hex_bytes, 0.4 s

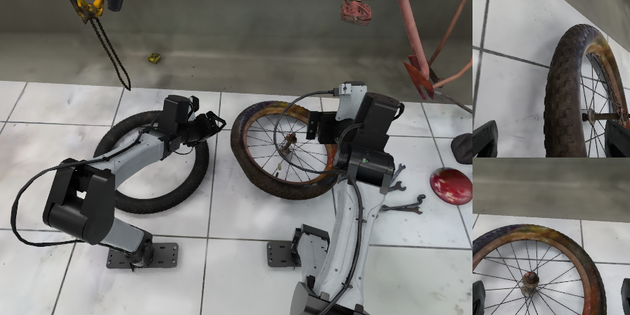R 230 537 410, -1 52 85, 100 -1 2, 98. L -70 719 500, 57 62 54, 72 -69 2, 75. Camera 867, 0 88 48, 100 0 0

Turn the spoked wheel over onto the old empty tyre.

8008008008008008000007A67D58E46F37EE73F3DD
